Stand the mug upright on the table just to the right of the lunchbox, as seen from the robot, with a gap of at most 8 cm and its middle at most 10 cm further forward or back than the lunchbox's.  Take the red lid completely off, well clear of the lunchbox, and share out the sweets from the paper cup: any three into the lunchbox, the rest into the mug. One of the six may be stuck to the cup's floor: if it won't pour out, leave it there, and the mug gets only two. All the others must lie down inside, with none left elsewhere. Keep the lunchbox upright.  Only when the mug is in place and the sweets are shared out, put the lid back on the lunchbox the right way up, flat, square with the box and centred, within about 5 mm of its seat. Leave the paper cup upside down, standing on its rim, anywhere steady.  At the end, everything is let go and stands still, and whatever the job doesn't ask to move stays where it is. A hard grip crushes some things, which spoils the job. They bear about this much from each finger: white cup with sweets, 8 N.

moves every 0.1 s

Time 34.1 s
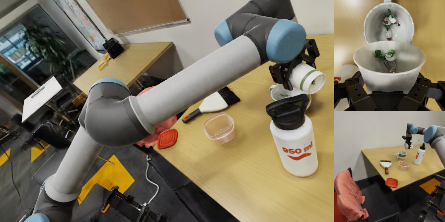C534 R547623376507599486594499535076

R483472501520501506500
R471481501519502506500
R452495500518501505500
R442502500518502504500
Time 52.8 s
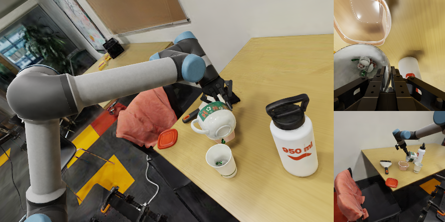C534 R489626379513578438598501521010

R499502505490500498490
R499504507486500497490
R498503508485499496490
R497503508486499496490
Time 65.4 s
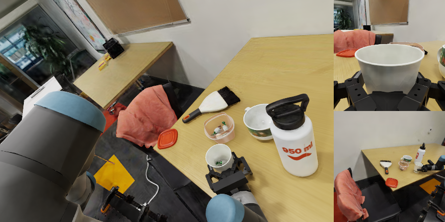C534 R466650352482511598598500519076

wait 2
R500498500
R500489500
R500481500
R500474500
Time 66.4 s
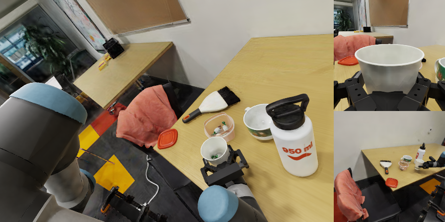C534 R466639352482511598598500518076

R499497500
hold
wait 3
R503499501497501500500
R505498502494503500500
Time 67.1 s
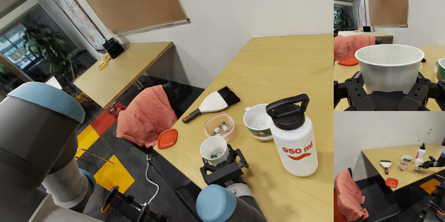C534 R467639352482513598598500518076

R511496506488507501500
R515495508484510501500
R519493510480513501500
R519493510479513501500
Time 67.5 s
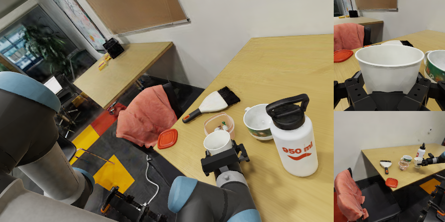C534 R472637355494533594600503505076

R519493510478513502500
R519494510478513502500
R518495509478513502500
R517495508479513503500
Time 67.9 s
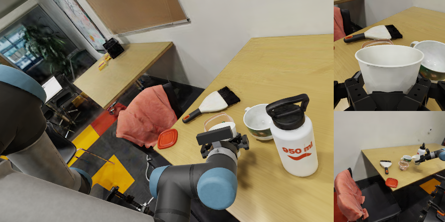C534 R478635358507554584599504489076

R517496506480514504500
R517496505480514505500
R517497504481514505500
R517496504481514505500
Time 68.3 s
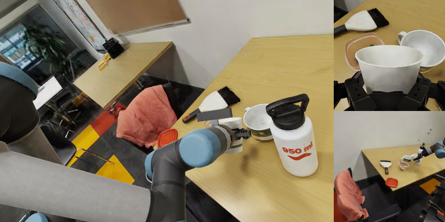C534 R485633361516575564595505469076

R516496503482514506500
R516496502483515507500
R515496501484515508500
R514497500484516508500
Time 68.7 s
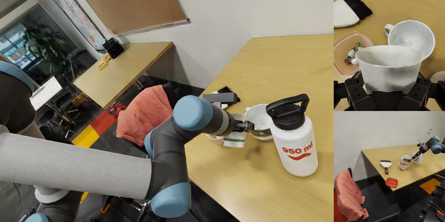C534 R490632362519588543587505451076

R513497500484515508500
R513498500485515508500
R513499501486514509500
R512501500486513510500
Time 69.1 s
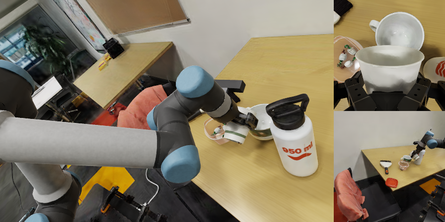C534 R494631362515596523576504435076

R511503500485512510500
R511504501485510510500
R510507502486507510500
R508508503487505511500
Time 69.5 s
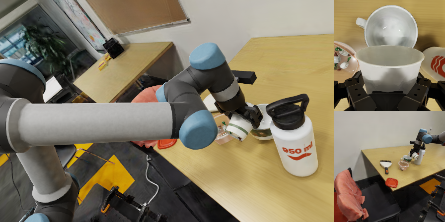C534 R497632363504600504568501427076

R506510502489502511500
R505510503491501510500
R504509502494500507500
R502507501495500504500
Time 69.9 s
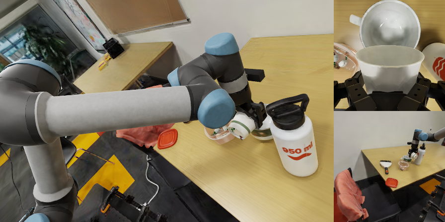C534 R499634364493600495567501426076

R501504500497500502500
R501503499
R501502499
R501503499
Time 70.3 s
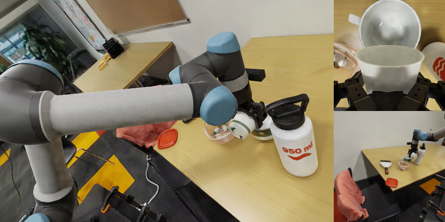C534 R499635364492599493567500426076

R501503499
R501502499
hold
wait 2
R501499500499500502500
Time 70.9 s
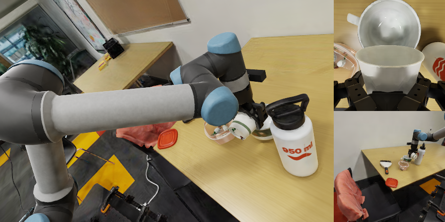C534 R499635364491599492567500426076

R501498501498500503500
R502497502494500507500
R502496503492500509500
R504495504489500512500
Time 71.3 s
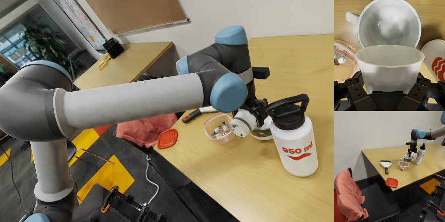C534 R500634364484598487567500426076

R503495504489500512500
R504495504489500512500
R503495504490500512500
R503495503491500510500
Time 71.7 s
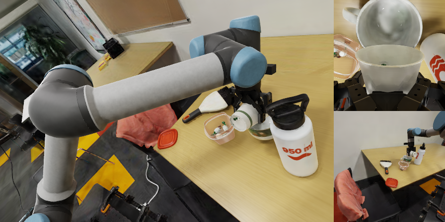C534 R501632365468591472567501425076

R502496503492500509500
R501497502494500506500
R502498502496500504500
hold
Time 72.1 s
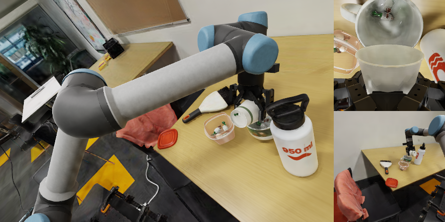C534 R502631366462586466567500425076

hold
hold
hold
hold
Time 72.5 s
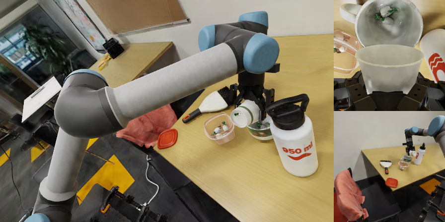C534 R502631366462586466567500425076

hold
R496497500498498501500
R493495499497495501500
R485488498493490502500
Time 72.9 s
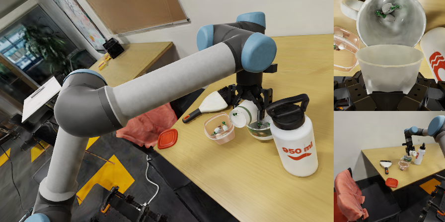C534 R501631366462585463568499427076

R481483497491486502500
R474481497488483503500
R471484497488482503500
R465490496487482503500
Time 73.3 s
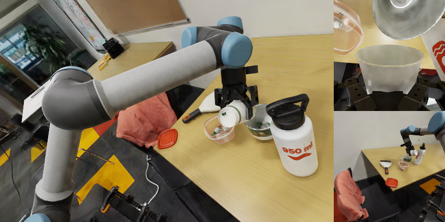C534 R491625365469576443583492444076

R462495496487482503500
R459500495487482503500
R458502496488481503500
R458503496488481503500
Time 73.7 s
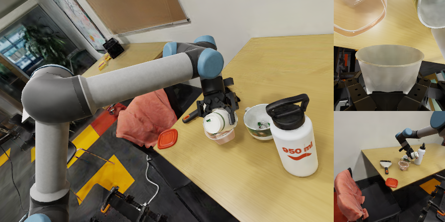C534 R476626363481564426593489466076

R458503496488482503500
R458502496488482502500
R458503495488482502500
R459504496488482503500
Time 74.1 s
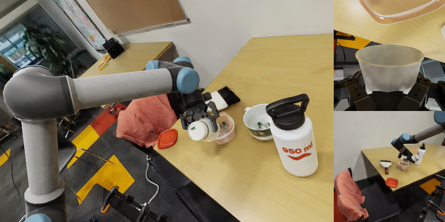C534 R461628361498552414599488490076

R460505496488482503500
R463509497488482503500
R465513497488482503500
R471522498487482503500
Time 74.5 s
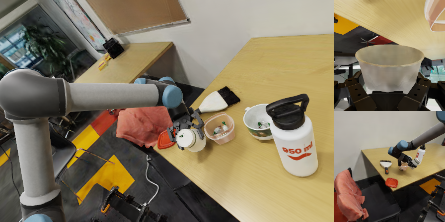C534 R449632360513540409599492511076

R474529498487482503500
R482533498489484503500
R486532498491486503500
R491524499493491502500
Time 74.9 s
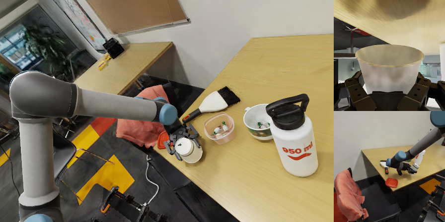C534 R441643360532527409594499533076

R493517499495493501500
R497508499498497500500
R499504499
hold
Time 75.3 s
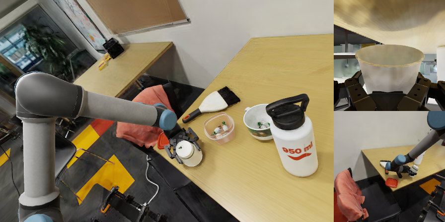C534 R440647360536524410593500537076

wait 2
R500502499
R500503499
R500506500
R500509500
R500510500
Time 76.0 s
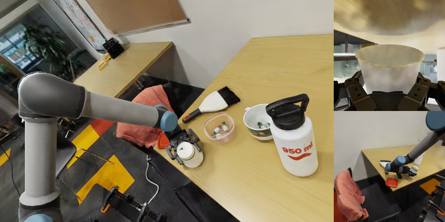C534 R440649359536524410593500537076

R500509500
R500506500
R501504500
hold
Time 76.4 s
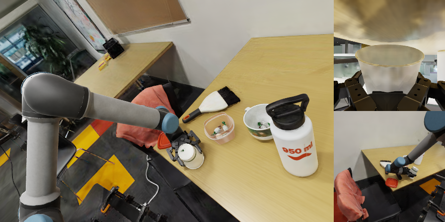C534 R440651359536524410593500537076

hold
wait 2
R501500501500500500509
R500500501500500500509
R500500501500500500509
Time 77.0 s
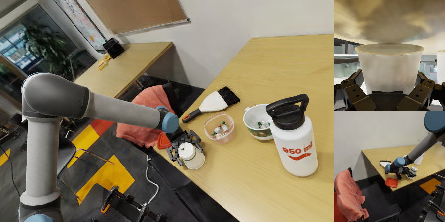C534 R440651359536524410593500537084

hold
R498498505
R496496510
R494487513
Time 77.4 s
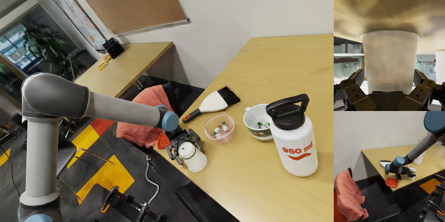C534 R440650361537524410593500538085

R494479513
R494472512
R495471512
R496477508
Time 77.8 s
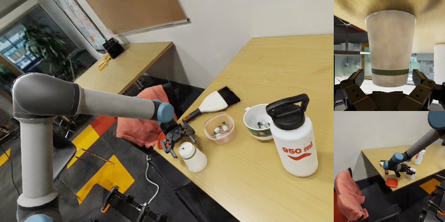C534 R438642365537524410593500538085

R498484506
R499492503
R499495503
R498497501
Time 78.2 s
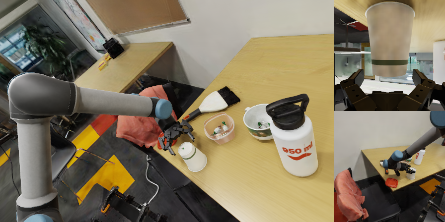C534 R438639366537524410593500538085

R498498501
R499498501
R499498501
R499498501
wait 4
R496500507503502497500
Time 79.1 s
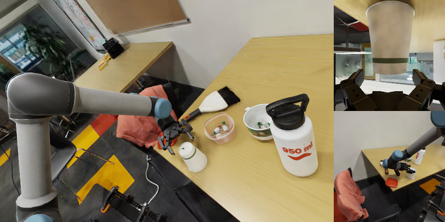C534 R437639366536524410593500537085

R492501514506503493500
R482502531514507485500
R475503543520509479500
R469503554525511473500
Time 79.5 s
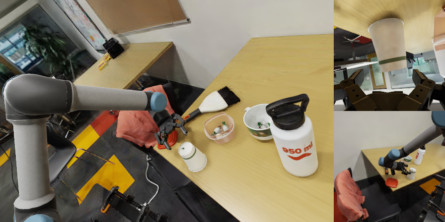C534 R430639378534534412593476527085

R468502556525511472500
R466503556525511472500
R465505556525511473500
R462508556525511474460
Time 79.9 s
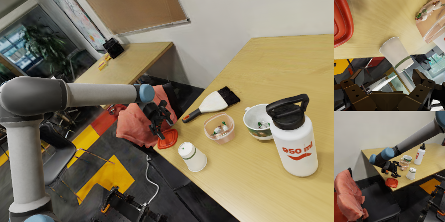C534 R418641398537548420580440501084

R461510556524510474460
R456515555522510476460
R453518554521509476460
R451521553520509478472
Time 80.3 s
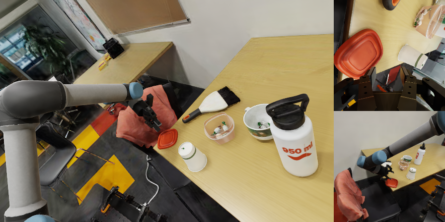C534 R404644415543557430560424476044

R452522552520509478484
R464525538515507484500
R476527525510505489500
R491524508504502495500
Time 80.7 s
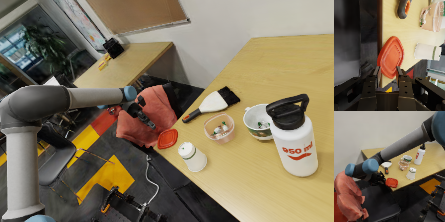C534 R390653430550560438539420454028

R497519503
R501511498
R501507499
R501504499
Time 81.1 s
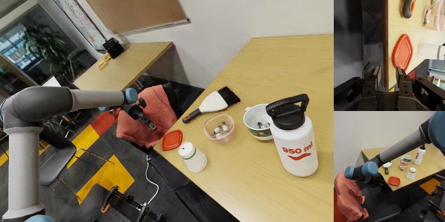C534 R389656431550560438538420453028

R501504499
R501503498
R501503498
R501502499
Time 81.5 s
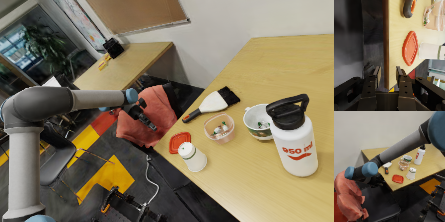C534 R389656431550560438538420453028

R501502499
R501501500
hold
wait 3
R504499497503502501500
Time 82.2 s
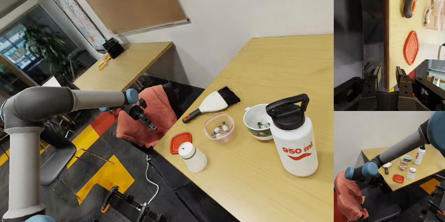C534 R389657430550560438538420453028

R508498495506505502500
R517496489513511504500
R523494487518515505500
R528492483522518506500
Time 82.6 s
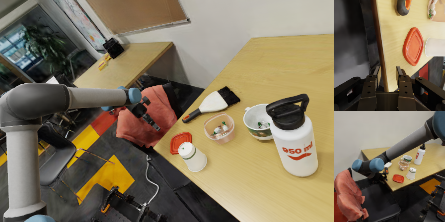C534 R396656427539572443534431436028

R528492483523518507500
R528491483523518507500
R528491483524518507500
R529490484523519507500
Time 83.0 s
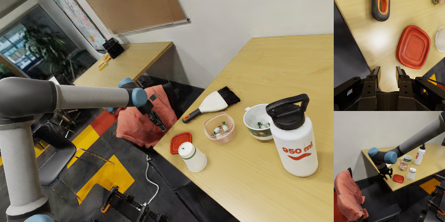C534 R407654420521589459521455413028

R529491483524519507500
R529491485523519506500
R528492484523518506500
R527494486522517506500
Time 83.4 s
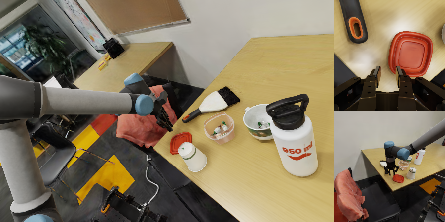C534 R417652414506598482502482402028

R525497486521516506500
R518504491515512504500
R512511494510508503500
R504513499505504501500
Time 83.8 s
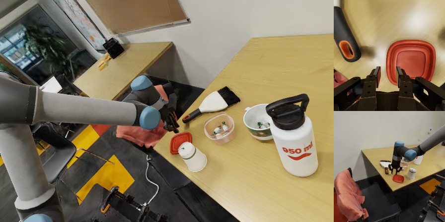C534 R424654410500600499489499401028

R501513500503502501500
R498507501
R498503501
R498499501
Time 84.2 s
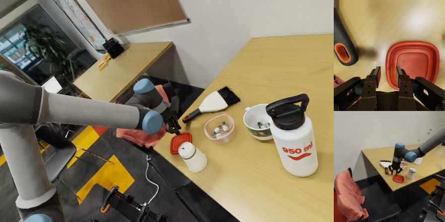C534 R424657410500600500488500401028

R499499502
R499499502
R499499502
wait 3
R499502500
R499505500
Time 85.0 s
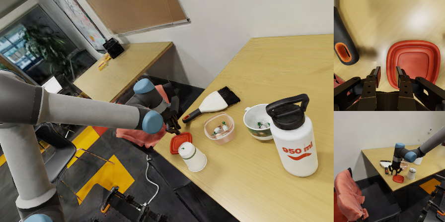C534 R424657411500600500488500401028

R499508500
R499510500
R499510499
R499509499
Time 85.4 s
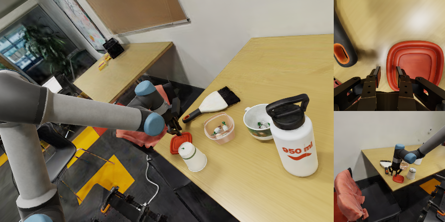C534 R424659411500600501488501401028

R499507499
R499505500
R499503500
R499502500
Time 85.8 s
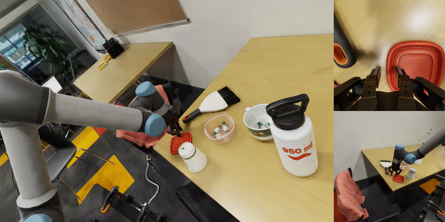C534 R424661411500600501488500401028

R499502500
R499502500
hold
hold
R500501500500500500472
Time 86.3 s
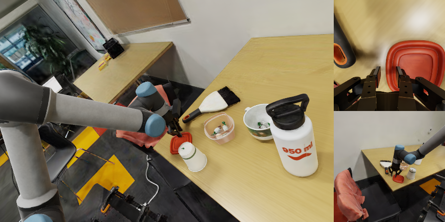C534 R424661410500600500488500401028

R500500500500500500472
R500500500500500500472
R500500500500500500487
R500500500500500500491
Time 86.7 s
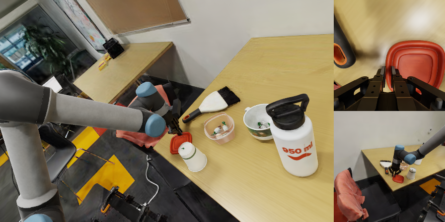C534 R424661410500600500488500401009

R500500500500500500491
R500500500500500500491
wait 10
R500493500
R500486500
R500481500
R501481500
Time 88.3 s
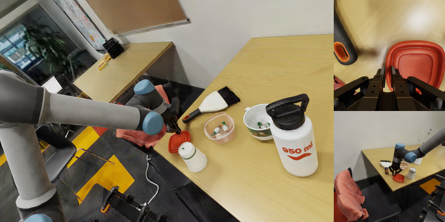C534 R423657410499600500488500401009

R501485501
R501488501
R502493501
R502495501
